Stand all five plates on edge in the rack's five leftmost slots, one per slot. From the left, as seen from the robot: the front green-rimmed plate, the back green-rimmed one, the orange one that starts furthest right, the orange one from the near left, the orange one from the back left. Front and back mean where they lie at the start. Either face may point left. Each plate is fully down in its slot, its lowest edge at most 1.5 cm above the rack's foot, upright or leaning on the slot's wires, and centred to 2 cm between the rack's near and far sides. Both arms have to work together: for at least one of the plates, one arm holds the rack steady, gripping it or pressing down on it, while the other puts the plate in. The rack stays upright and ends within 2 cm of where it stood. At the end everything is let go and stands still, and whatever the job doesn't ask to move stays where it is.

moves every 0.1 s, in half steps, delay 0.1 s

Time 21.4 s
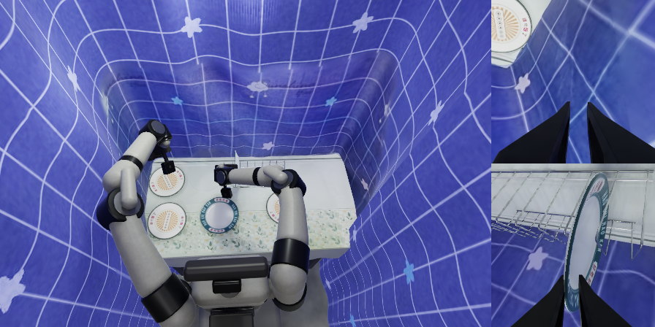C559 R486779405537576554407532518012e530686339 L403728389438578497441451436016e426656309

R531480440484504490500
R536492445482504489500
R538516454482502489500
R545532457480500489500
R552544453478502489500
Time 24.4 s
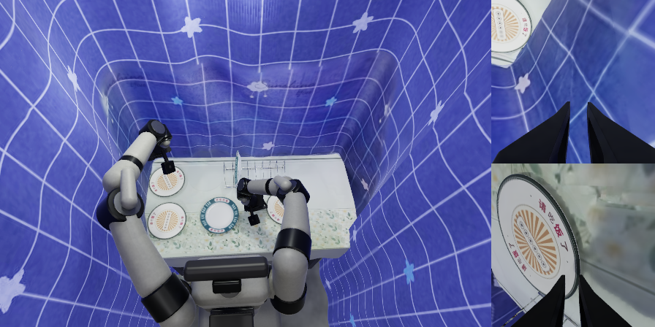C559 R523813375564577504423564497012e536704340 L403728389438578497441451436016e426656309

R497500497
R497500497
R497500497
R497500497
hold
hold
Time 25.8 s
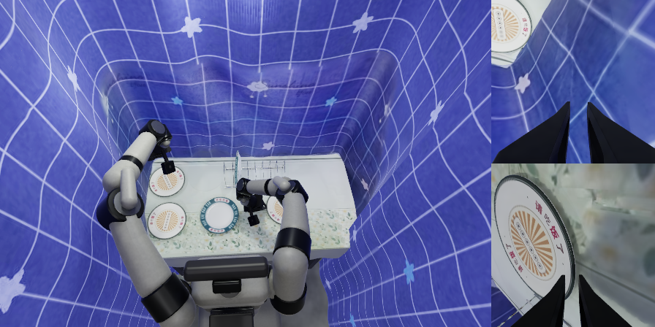C559 R522815375564577503423564495012e535706340 L403728389438578497441451436016e426656309

R506506501
R506506501
R510506502
R510508500
R510508500
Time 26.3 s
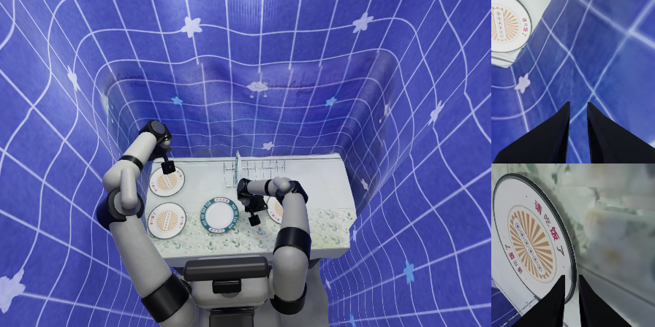C559 R523816375565576503424565495012e535707340 L403728389438578497441451436016e426656309

R510508500
R512508501
R510508500
R510506500
R508506500
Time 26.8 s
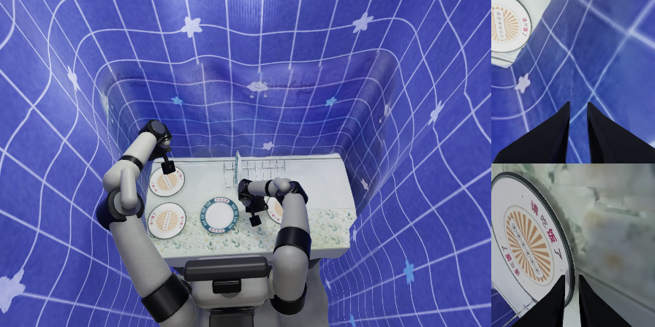C559 R524817376564577504424564495012e535707340 L403728389438578497441451436016e426656309

R506506499
R506506499
R506506499
R506506499
R506506499
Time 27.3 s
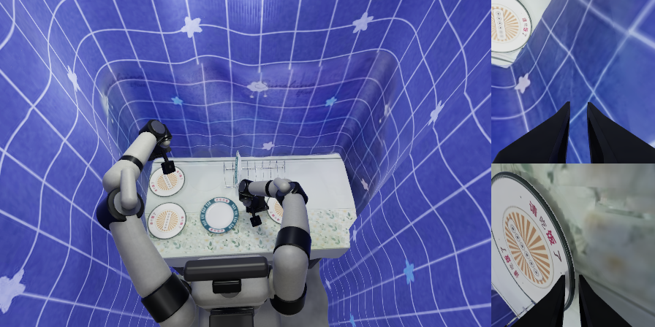C559 R525818376564577504424564495012e535708340 L403728389438578497441451436016e426656309

R506508499
R500500500
hold
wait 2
R502500499500500500488
R502500500500500500488
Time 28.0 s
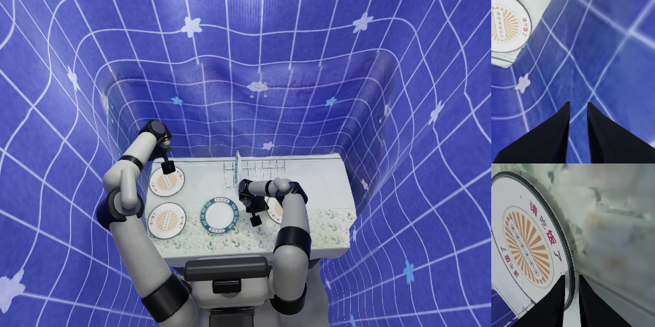C559 R525818376564576504424564495009e535708340 L403728389438578497441451436016e426656309

R500502500500500500494
R500502500500500500494
R500502498500500500494
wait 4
R500480498
R502458499
R509428504
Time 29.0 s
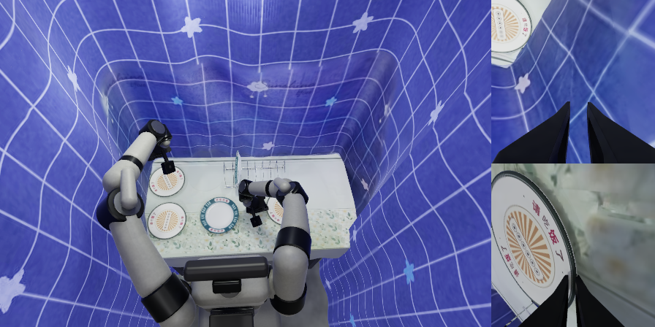C559 R524817375564577503423564493006e536706340 L403728389438578497441451436016e426656309

R518408512
R534394514
R545388511
R541384502502500500497
R532384493503500503497
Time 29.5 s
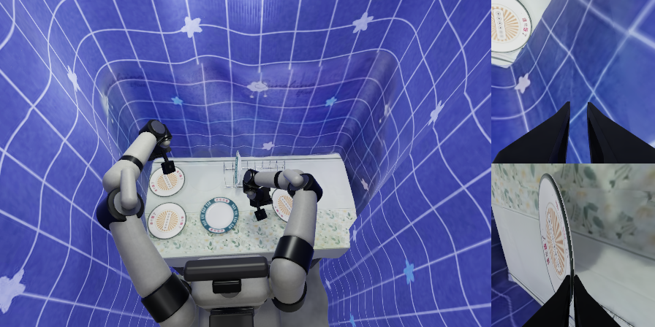C559 R530795375563578503423563494003e543688337 L403728389438578497441451436016e426656309

R494394482508498516498
R464400477511498529498
R442408494514498536498
R437410522516498537498
R435416538516496537498
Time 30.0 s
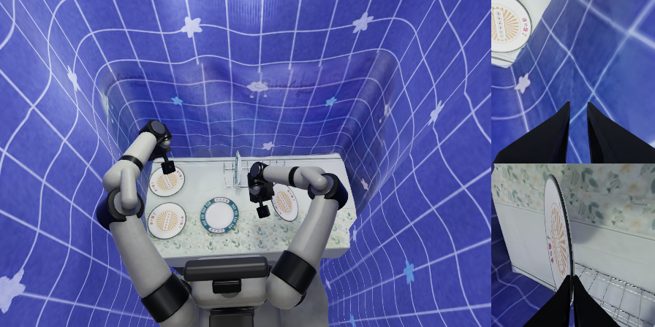C559 R524772371546588510412547495003e553669325 L403728389438578497441451436016e426656309

R438422535514496536498
R442428535514496536498
R443428540513494538498
R445428542513494538498
R450428546514496536498
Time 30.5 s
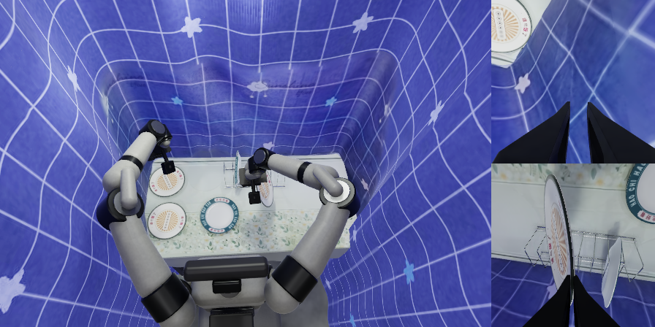C559 R507755380513597521401514495003e557663319 L403728389438578497441451436016e426656309

R456424545514496534498
R462422546514496534498
R479426536511496529498
R492430525510498527498
R503458513507500514498
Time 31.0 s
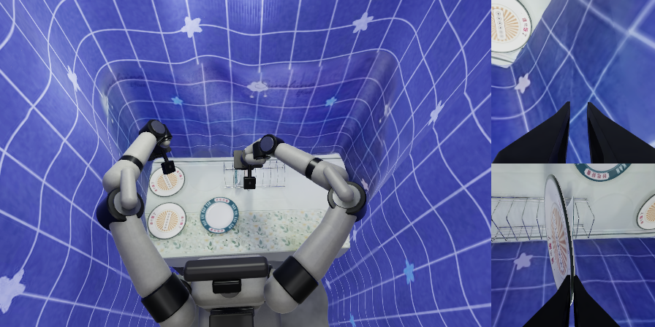C559 R497737389483594530402485491003e561662316 L403728389438578497441451436016e426656309

R504482507
R501492502
R498494501
R498494501
R498494501
R498494501
R498494501
R498496501
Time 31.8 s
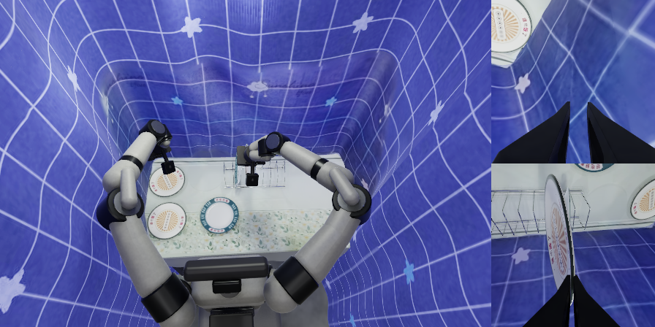C559 R498734390479592532402481492003e563661314 L403728389438578497441451436016e426656309

hold
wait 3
R501510504500492510498
R503524511501484521498
R507550522498490518498
R517568533496500507498
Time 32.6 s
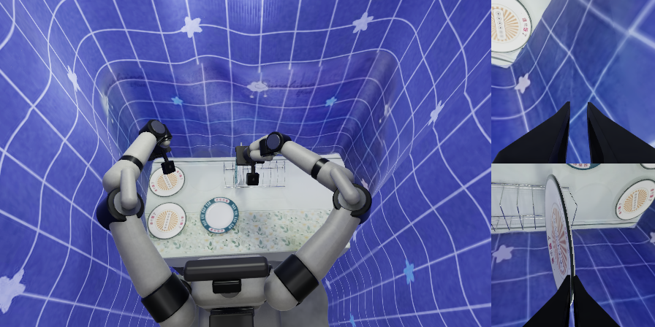C559 R496735392469589532405473482003e563664316 L403728389438578497441451436016e426656309

R506572534
R490568533
R493568537
R497568538
R497570536
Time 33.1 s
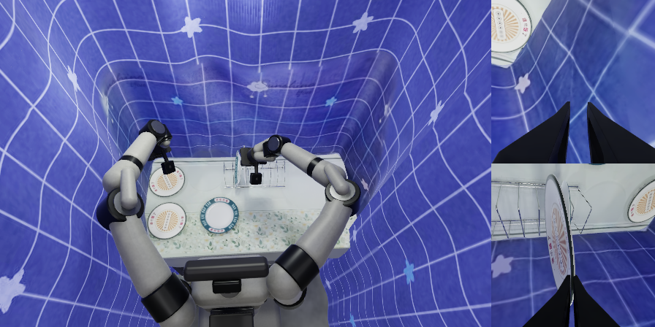C559 R498751401468590531406472482003e562673324 L403728389438578497441451436016e426656309

R495570536
R495546519
R495542513
R496540518
R495546519
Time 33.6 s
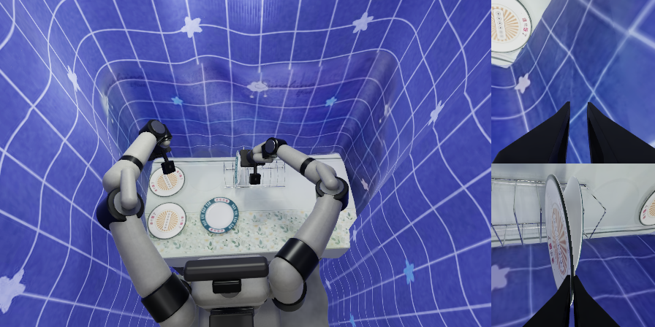C559 R498764407468590531406472482003e558682331 L403728389438578497441451436016e426656309

R496534507
R496524507
R498522508
R500524508
R500526502
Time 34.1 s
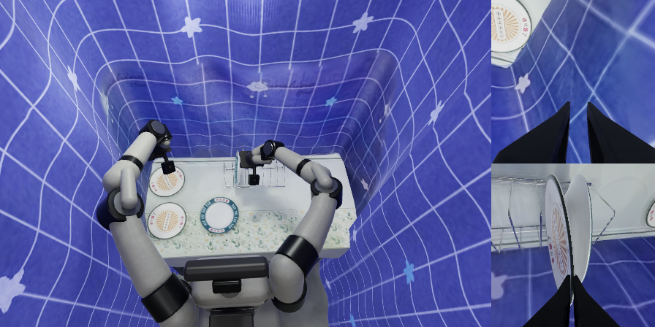C559 R497770409467590530406472482003e556686333 L403728389438578497441451436016e426656309

R499520504
R501518504
R501516504
R501516502
R501514504
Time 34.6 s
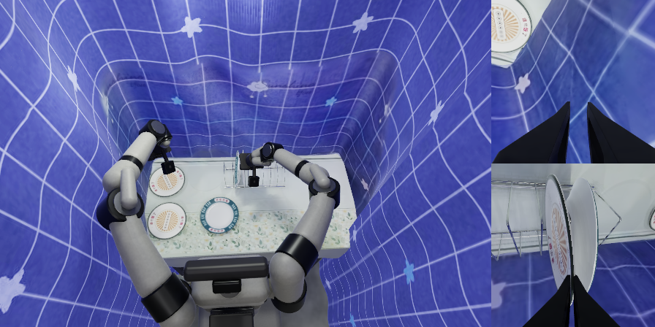C559 R497774409467590530406472482003e556689334 L403728389438578497441451436016e426656309

R501514504
R501510502
R500508500
R500506500
R500506500
R500506500
R500506500
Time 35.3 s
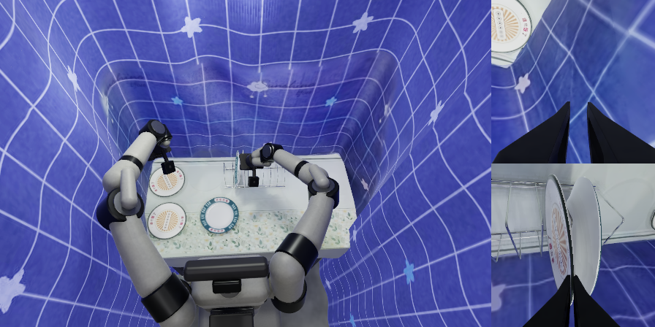C559 R497775410467589531406471483003e555690335 L403728389438578497441451436016e426656309

R500504498
R500504498
hold
R500502498500500500514
R500502498500500500511
R500500500500500500509
hold
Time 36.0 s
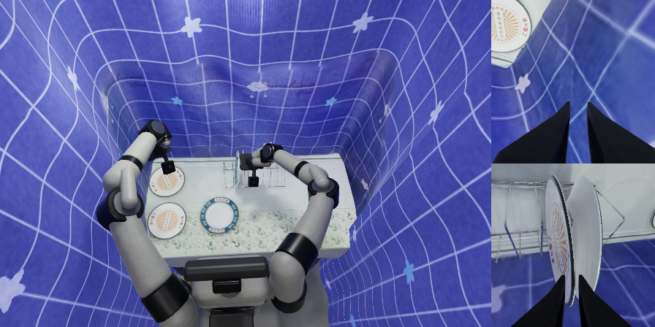C559 R497776410467589531406471483012e556690335 L403728389438578497441451436016e426656309

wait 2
R504474491
R509450481
R508454459495500505500
R514474444490500508500
R512496441488498507500
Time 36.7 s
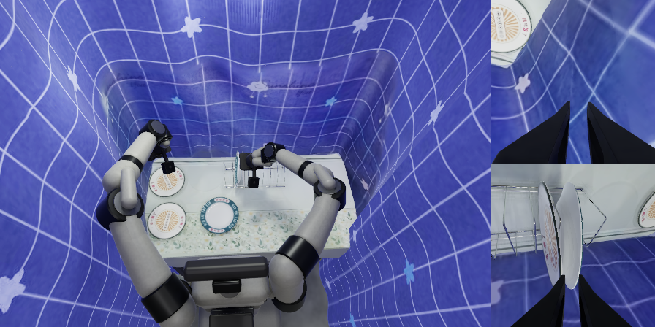C559 R496769404464589529407467483012e559685332 L403728389438578497441451436016e426656309

R507520444490498508507
R499534446489498512507
R496546439487498513505
R500538457490500508500
R499536463490500506500
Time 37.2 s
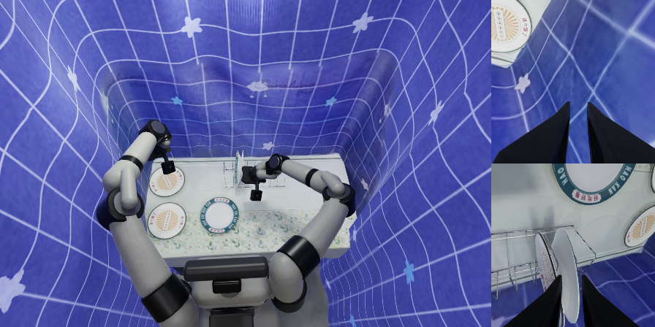C559 R497776390456588518410458485019e565686328 L403728389438578497441451436016e426656309

R493542461491500510500
R491554451488498514500
R500546459490498508500
R498544467490500506500
R491546467491500510500
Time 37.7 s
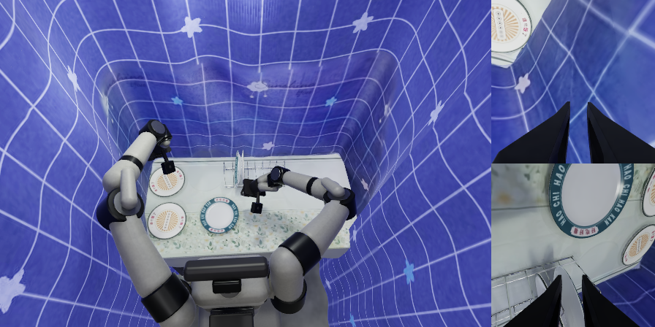C559 R495786380449585510414450488019e567692328 L403728389438578497441451436016e426656309

R490560456489498512500
R498548465490498506500
R495546476492498506500
R490544483492498508500
R489550477490498508500
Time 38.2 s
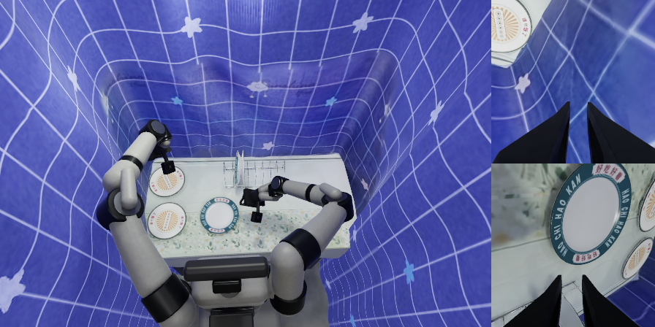C559 R494797372442581503419442492019e567700328 L403728389438578497441451436016e426656309

R492544475492498506500
R495528485495498505500
R496522493
R495522495495498503500
R493520496e500528500
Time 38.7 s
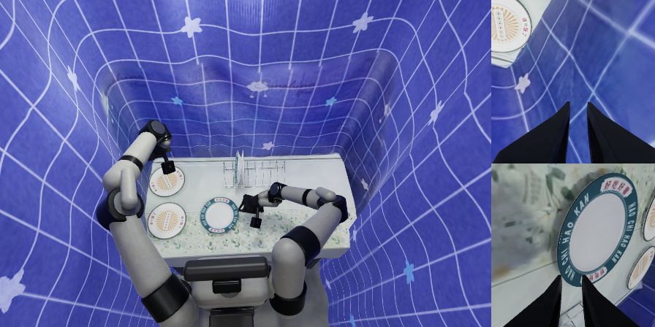C559 R492806368438578499422438494019e565707330 L403728389438578497441451436016e426656309

R495518495e502526499
R498514493498500501500
R500514492
R499514494496498501500
R502512499
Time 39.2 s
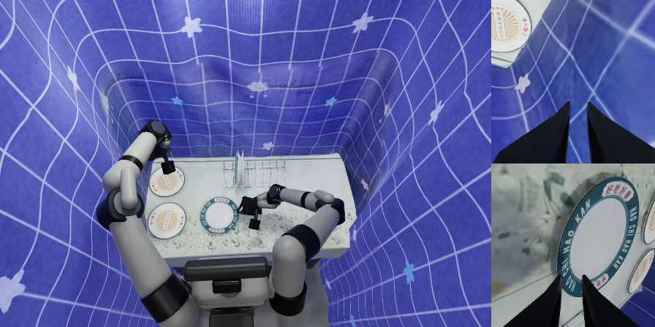C559 R491809367436577497423436495019e565712330 L403728389438578497441451436016e426656309

R496510499
R497506497
hold
Re505508495
Re505508495
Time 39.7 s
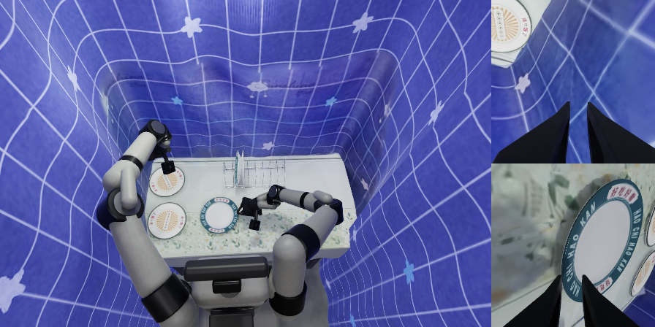C559 R490811367436576496424435496019e564713330 L403728389438578497441451436016e426656309

hold
R505504495
hold
hold
hold
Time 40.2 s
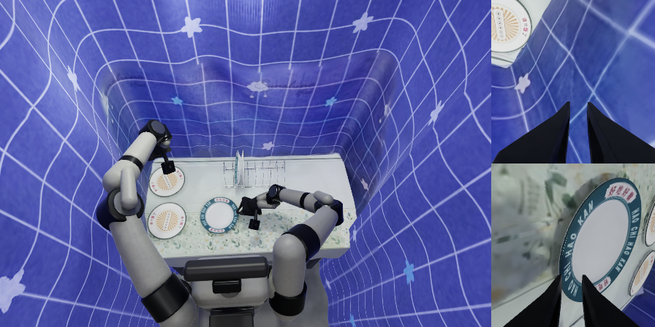C559 R490811367435576496424435495019e564714330 L403728389438578497441451436016e426656309

hold
hold
hold
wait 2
R503500503
R507500506
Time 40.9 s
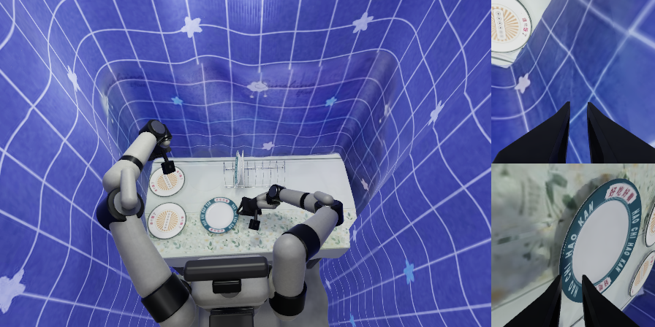C559 R490811367435576496424435495019e565714330 L403728389438578497441451436016e426656309

R510500509
R512502511500502502500
R510502511
R503504505
R498506501e503516497
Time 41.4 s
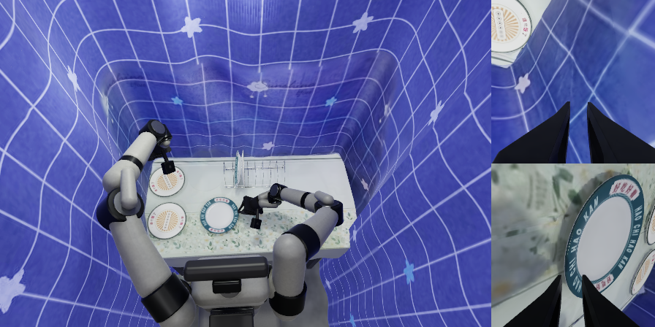C559 R491811368435576496424435495019e565715330 L403728389438578497441451436016e426656309

R497508503e503516495
R496510499
R495512495
R494510499
R494510501
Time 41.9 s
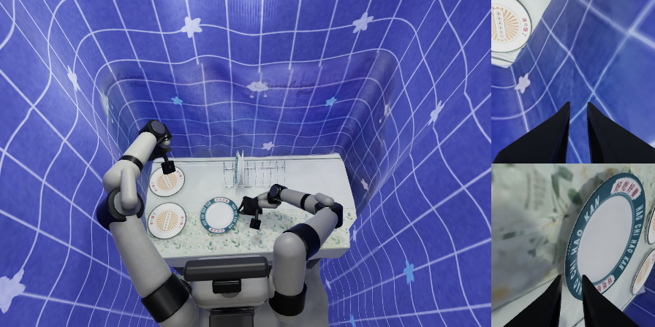C559 R491812368434575496425434496019e565717329 L403728389438578497441451436016e426656309

R493510502
R493510502
R493510504
R492510506
R494510507e499516498
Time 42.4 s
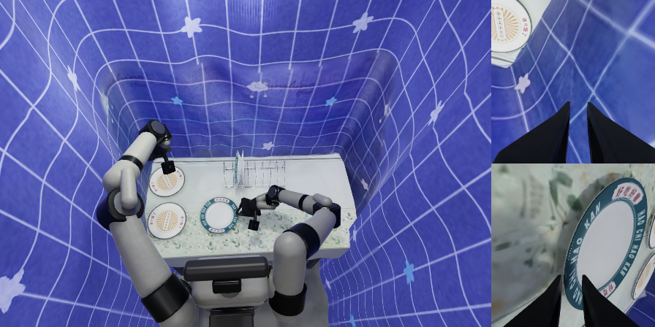C559 R489814367435575495425434496019e564719330 L403728389438578497441451436016e426656309

R492508506e501516496
R492510500
R489510493
R493510496
R492506500
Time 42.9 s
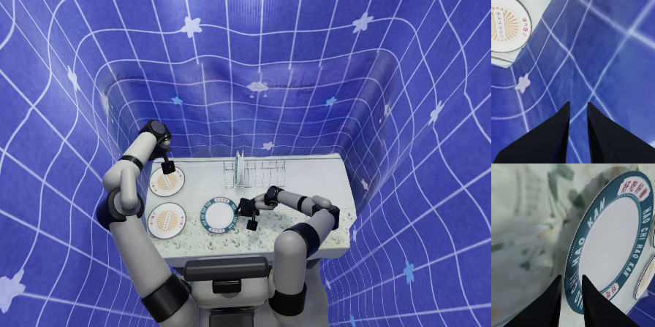C559 R487816368435575496425434496019e563722329 L403728389438578497441451436016e426656309

R497506503
R499506504
R499506504
R499506506
R499506506
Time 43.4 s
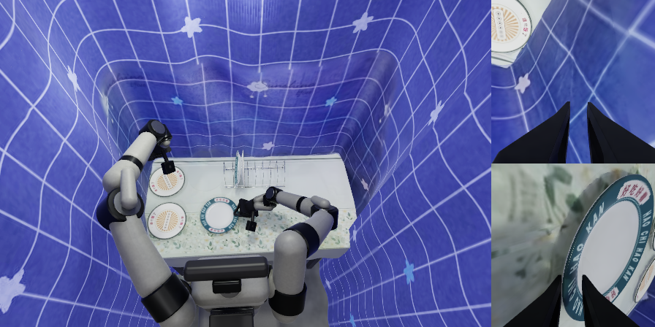C559 R486817368435575495425434496019e563723329 L403728389438578497441451436016e426656309

R497506505
R497506503
R499506504
R499506504
R500508502
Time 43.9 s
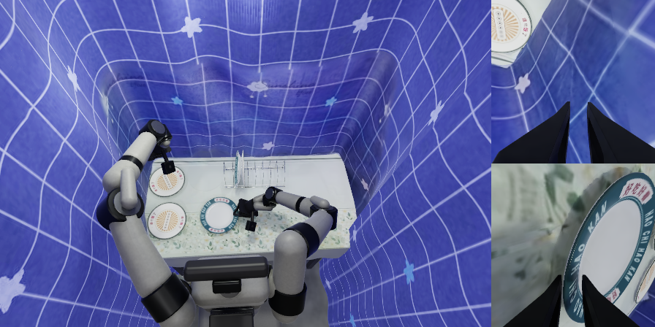C559 R486817368435575495425434496019e562723330 L403728389438578497441451436016e426656309

R500500500
hold
hold
hold
R497500503500500500481
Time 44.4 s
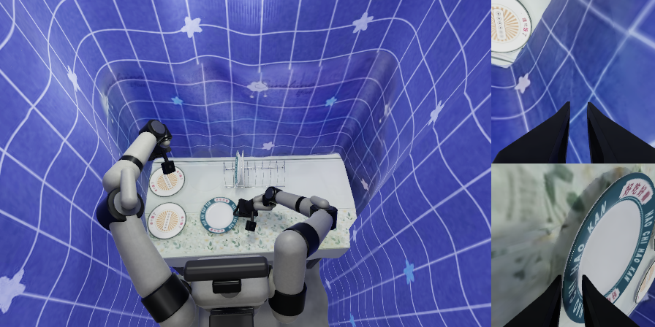C559 R486817368435576495425435495019e562723330 L403728389438578497441451436016e426656309

R498500501500500500481
R501500502500500500491
R502502500500500500491
R502502500500500500491
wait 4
R502482500
R500464500
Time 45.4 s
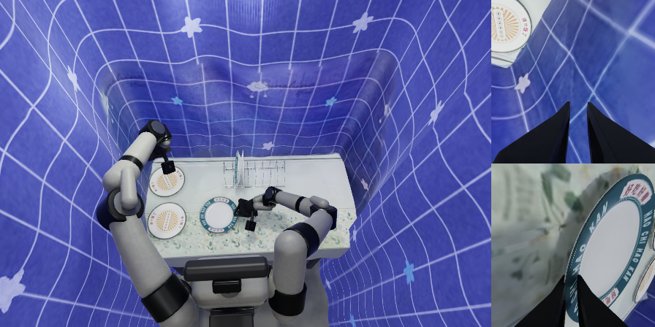C559 R486817368434575495425434496009e562722330 L403728389438578497441451436016e426656309

R492438500
R489424502
R487406503502500500494
R486396505
R490402508507502487500
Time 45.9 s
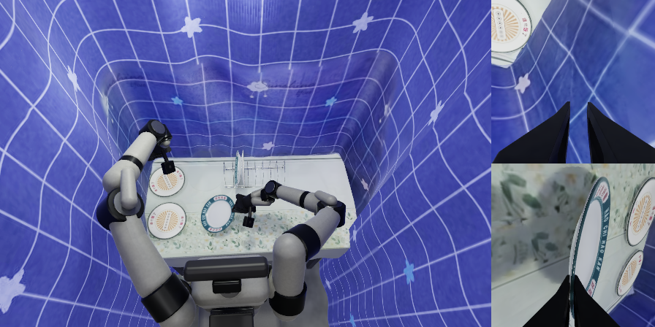C559 R483801367435576494424435496003e566712329 L403728389438578497441451436016e426656309

R492408508512504476500
R492416508513506470500
R493418513513506470498
R492424517514506468498
R490426516514506468498
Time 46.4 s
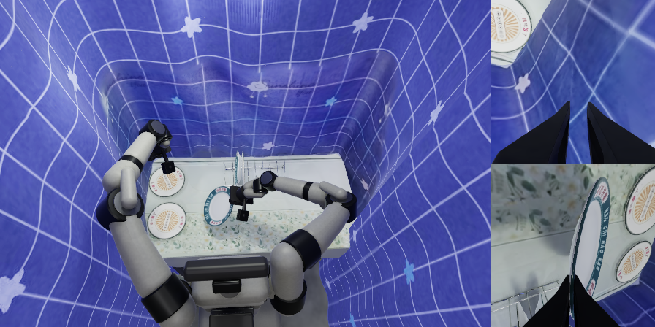C559 R483783369456590504410456496003e568695327 L403728389438578497441451436016e426656309

R488430514513504470498
R483430510511502470498
R481432512512504468498
R478436513514504468498
R476438513513502470498
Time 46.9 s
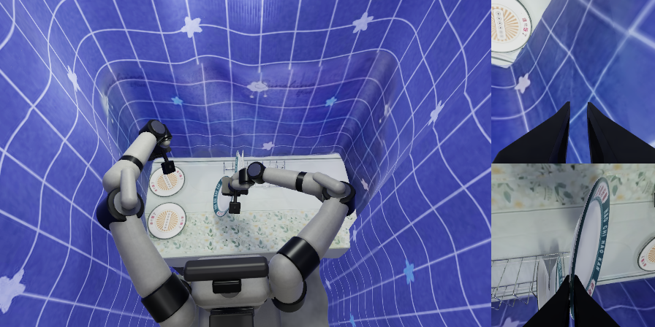C559 R484769374487598515401487500003e562683328 L403728389438578497441451436016e426656309

R476440513513502470498
R477442517514504468498
R480446522514506468498
R479452526514506468498
R477456525513504470498
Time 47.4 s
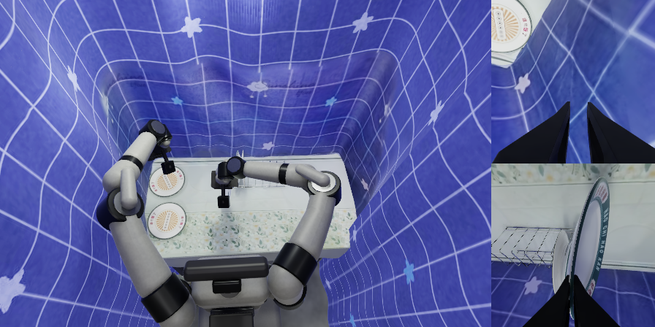C559 R482757378518595525402517505003e551675331 L403728389438578497441451436016e426656309

R479470518510502478498
R481484512505500487498
R486492509504502491498e457478498
R487492509504502493498e456472494
R486490509506500493498
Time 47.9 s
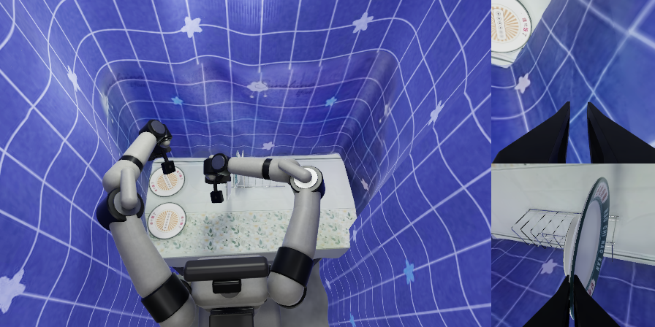C559 R481753382536588529407535510003e540672333 L403728389438578497441451436016e426656309

R481488510506498493498
R486494505503498495498
R491496502e477484492
R494496501e481482491
R492492500
